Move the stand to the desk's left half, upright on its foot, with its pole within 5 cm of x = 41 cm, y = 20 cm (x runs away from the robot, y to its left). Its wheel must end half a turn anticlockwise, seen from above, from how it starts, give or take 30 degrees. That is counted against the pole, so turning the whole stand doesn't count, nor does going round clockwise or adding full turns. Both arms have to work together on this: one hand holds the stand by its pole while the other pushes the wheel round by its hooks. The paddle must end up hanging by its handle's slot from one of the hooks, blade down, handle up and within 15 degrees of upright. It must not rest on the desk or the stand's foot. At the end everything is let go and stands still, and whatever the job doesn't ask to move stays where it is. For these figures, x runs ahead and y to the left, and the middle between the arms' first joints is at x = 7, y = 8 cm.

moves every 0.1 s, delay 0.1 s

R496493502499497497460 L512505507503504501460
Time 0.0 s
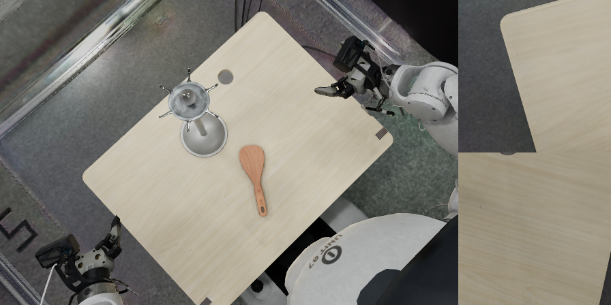C582 R556707330429557542550499587121e653683249 L419700234463555575589499545120e503696145

R492486503497495494460 L525509515505508502460
R489480507498494492460 L533515518505510501460
R489480507499493492473 L533513518506510501472
R489480507499493493485 L532514517506510501484
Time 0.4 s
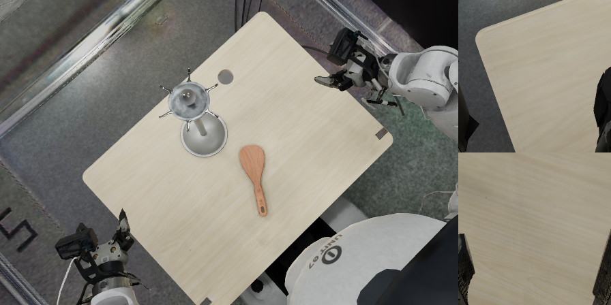C582 R552701331432566533543499590069e653682262 L430703241471547583594499534068e508696144

R489481507498493493494 L532516516506510501494
R489481506498493492500 L532516517505510501500
R490480505498494492500 L533515517505510501500
R490479505498494493500e501460546 L533514517506510501500
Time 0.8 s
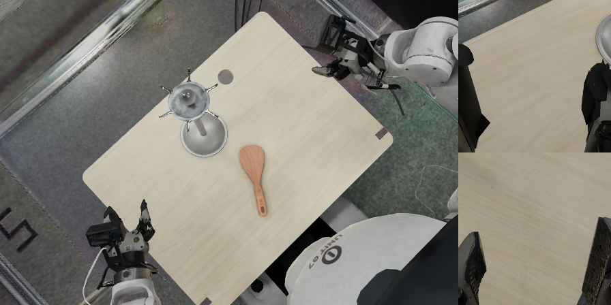C582 R549694332437574523534499594063e651673280 L442708248482539591598499519063e513696142

R490478503498493493500e503450545 L532515517506510501500e500496489
R492479502499493491500 L532516517505510501500e494495487
R492478500499493491500 L533517516505510501500
R493475497499493492500 L533515517505510501500
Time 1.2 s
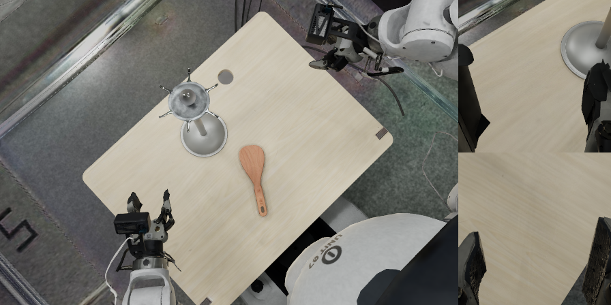C582 R544686331444581514524500597063e650657295 L455713256494529595600501506063e513695139

R494472494499494492500e491455524 L532515517505510501500e488497494
R494471493500494492500e478490521 L532513518506510501500e483497494
R494469490500494494500 L529515521504510502500
R490466485500494497500 L527514525504508501500
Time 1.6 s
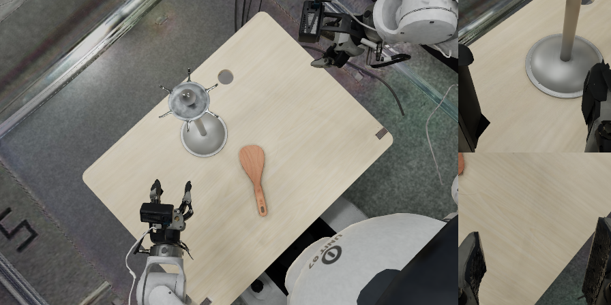C582 R543677327453588507515500599063e645646304 L467718263507522597600503492063e509695139

R492469483500494497500 L525511527504507501500
R496472483501495496500 L519509530503505500500e485504517
R498472485501496496500 L513507534502503500500e483504521
R498473485501496497500 L511507532
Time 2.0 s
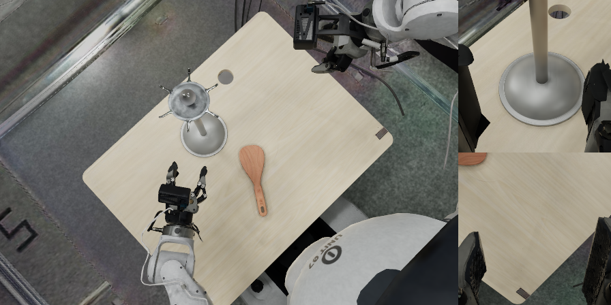C582 R541667319457590502507501600063e640639309 L474722275513518598599505486063e506696146

R499480490502498498500 L508504522501502500500
R499483493502499499500 L505502518
R499486491501498498500 L502503518
R499487491501498498500 L503503518
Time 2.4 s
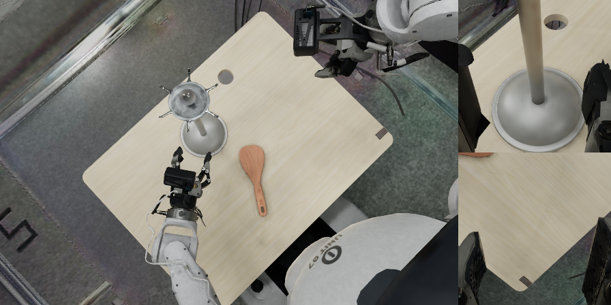C582 R540660315460592502504500600063e639630310 L477723283515517597599505484063e503697152

R499489494501498499500 L502502514
R499491495 L502502511
R499493496500499499500 L502501509
R500494497 L502502508
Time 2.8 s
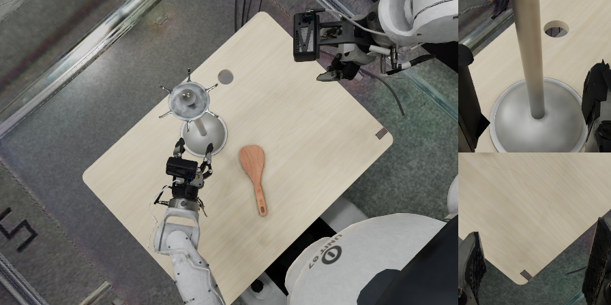C582 R540657312461592501502500600063e638625310 L478724288515517597599505484063e503698157

R500495498 L501501507
R500496497500499499500 L501501506
R499496496 L501501506
R499495498 L501501506
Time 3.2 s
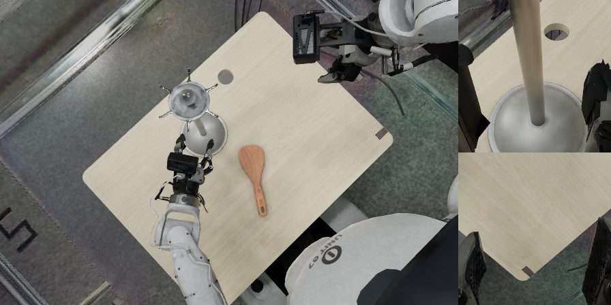C582 R540655311462593500501500600063e637623310 L478724290515517597599505484063e503698159

R500497499 L501501504
L500500502
hold
hold
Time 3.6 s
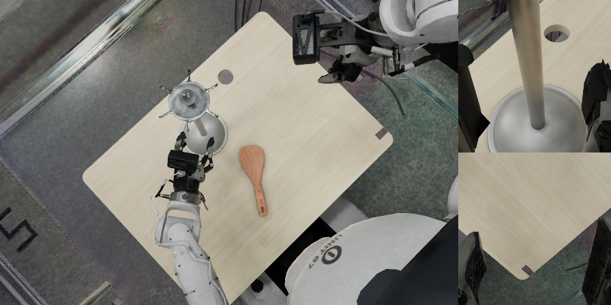C582 R540655311462593501501500600063e637622310 L478724291515517597599505484063e502698161

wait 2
L501502514
L501504527
L501501521
L501500518500500500480
L502501519500500500480
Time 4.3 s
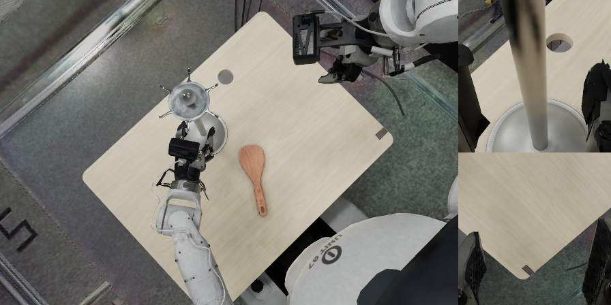C582 R540655311462593501501500600063e637622310 L478726299515517597599505484056e501698168

L503499517500500500487
L502500513
L501501512
L502500510
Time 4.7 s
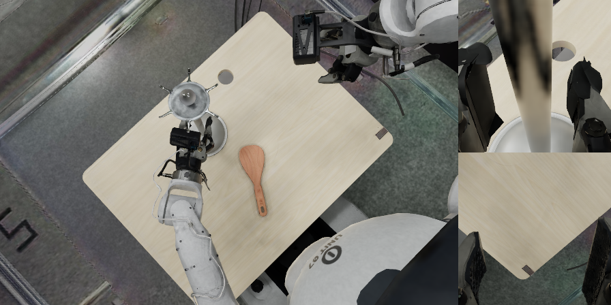C582 R540655311462593501501500600063e637622310 L479726305515517597599505484043e501697172

L501499504500500500460
L500500501500500500460
L500500500500500500469
L499500500500500501485
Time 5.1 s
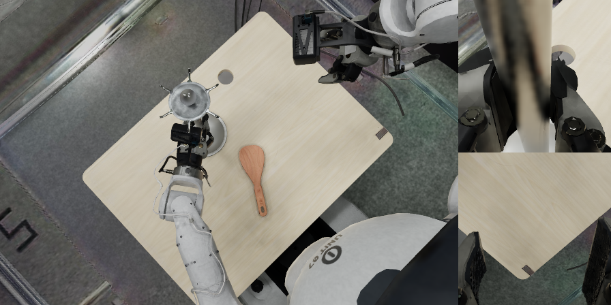C582 R540655311462593501501500600063e637622310 L479725306515517597599505484016e501697174

L499500500500500501485
L499500500500500501485
L499497500
L499493500
L499488500
L499483500
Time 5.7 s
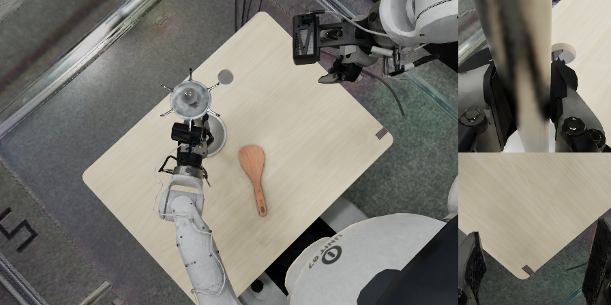C582 R540655311462593501501500600063e637622310 L479725306515519597599506484016e501697174

L500484501
L500487502503500499490
L500492502
L500492502
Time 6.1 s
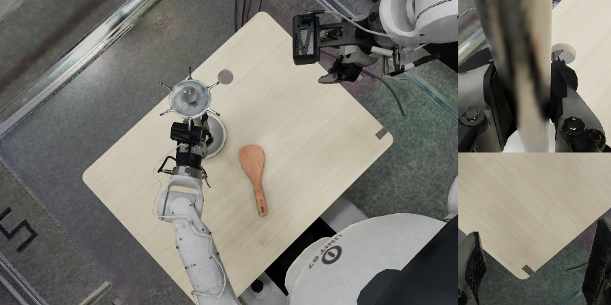C582 R540655311462593501501500600063e637622310 L479723306515519597599506484016e501697173

L500492502
L500492502
L501493502
L501494501
L500496501
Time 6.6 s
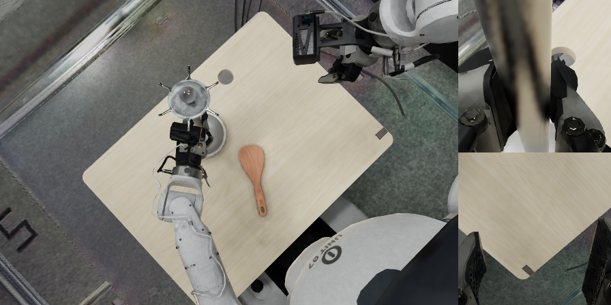C582 R540655311462593501501500600063e637622310 L479722306515518597599505484016e501697173

hold
hold
hold
R492499487500499500460 L500500489
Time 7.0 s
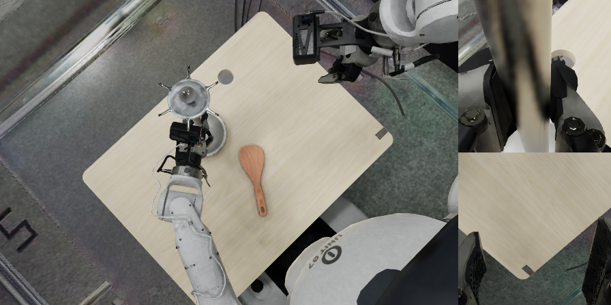C582 R540655311462593501501500600063e636621311 L479721306515517597599505484016e502697172

R485498474500499499460 L500500478
R482498468500498499460 L499502472
R482498468500498500469 L500503472499499500490
R481498468501498500480e481479503 L500502472
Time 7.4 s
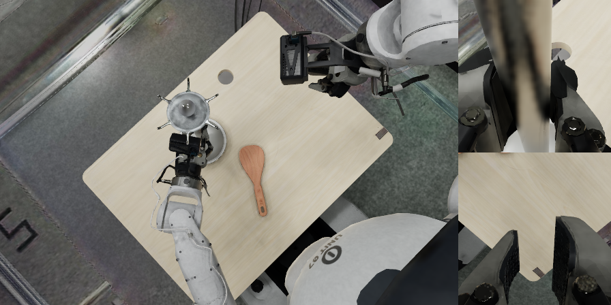C582 R534654300463593500501501600006e630617312 L479721297514517598599505485016e503698165

R481498468501498500495e480476501 L500502472499499500490
R482498470 L500503472
R482498469 L501502472499499500490
R482498468 L500502472
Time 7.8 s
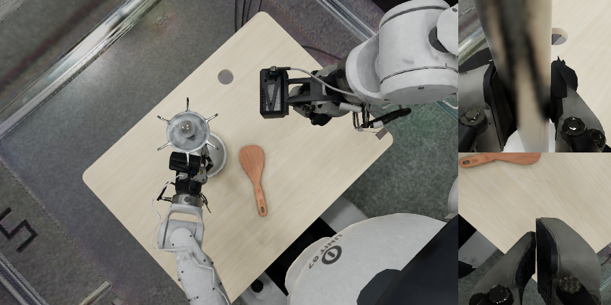C582 R526653287464593500500500600000e621609313 L479721287513517598599505486016e506698155

R481498468501498500500 L500502472500499500490
R480499469e470476496 L500502471
R480499469500498499500e470476494 L501502472499499500490
R480499472 L500501472
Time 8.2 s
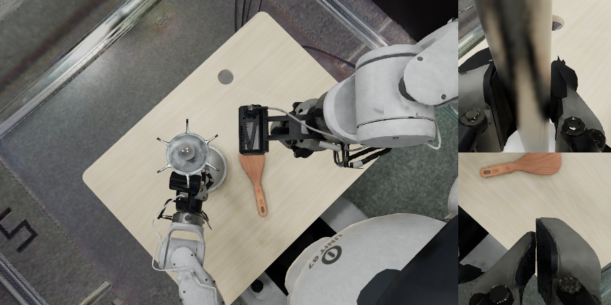C582 R519653274464593499498500600000e609602313 L479721276512517598599505487016e508696146

R478500471 L501501472499499500490
R478501470 L500502472
R478502470500498500500 L501502472500499500490
R477502470 L500502471
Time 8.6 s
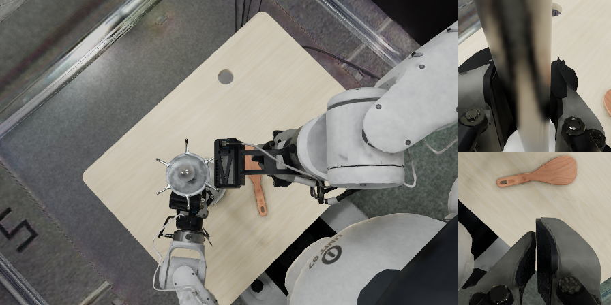C582 R511654262465594499498500600000e596596309 L479721266511517598599505488016e510693136

R477502471 L501502472499499501490
R476503471500498500500 L500503474
R476503471e466490482 L501503477
R476504472e467491481 L501505478499499500490
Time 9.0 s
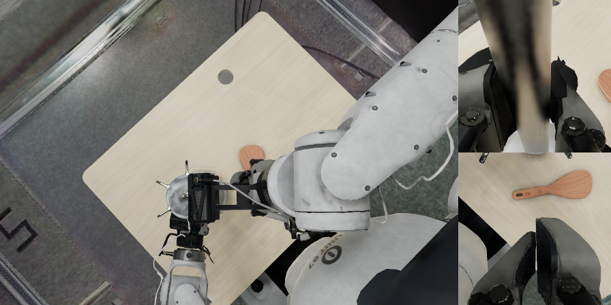C582 R501655250465594498496500600000e582594304 L479721256510517598599505489016e512690129

R476504474 L501506484
R475504473500499499500 L501508489
R477504473 L500508493
R485502482 L500508494
